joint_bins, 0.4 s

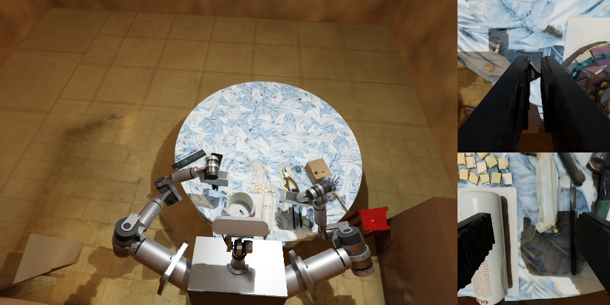R joints 141 -81 -79 -120 22 136 37, 318 -261 114, 22 11 -97, -12 -98 -14, 71. L joints 5 85 -45 -85 -59 117 -78, 370 126 141, -1 0 -100, -12 -99 0, 9. Camera -123 20 1351, 51 3 -86, 6 -100 -1

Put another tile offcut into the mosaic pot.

128 128 128 128 128 128 128 248 107 175 133 143 126 140 90 16
